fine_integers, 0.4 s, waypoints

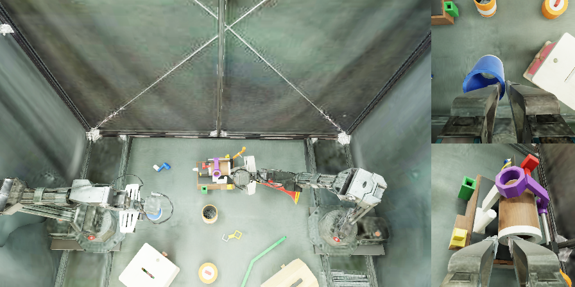R 211 -51 98, 27 79 -55, 86 6 50, 12. L 1 253 237, -1 -29 -96, -100 0 1, 4. Camera -229 12 1245, 45 0 -89, 2 -100 1
21074,-5126,9817,-14988,-20631,-13049,1230,86,25327,23720,20633,-20569,3002,417

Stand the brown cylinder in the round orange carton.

20870,-5032,9739,-14939,-20668,-13012,0,87,25330,23714,20649,-20540,2996,0
